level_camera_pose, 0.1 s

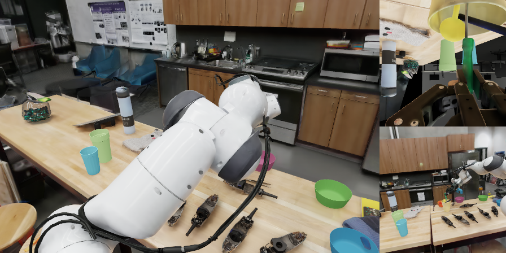R 9 486 936, -86 45 24, -27 -1 -96, 15. Camera 676, -2 43 90, 100 4 0
R502622484414545524473499404015

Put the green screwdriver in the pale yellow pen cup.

R501630485415547524472500404000
